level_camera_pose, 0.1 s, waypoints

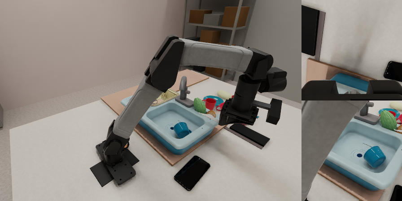R 261 377 480, 7 99 11, -57 13 -81, 13. Camera 508, 0 51 86, 100 0 0
R565594370507599511443513419013

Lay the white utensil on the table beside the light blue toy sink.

R565594370507599511443513419000
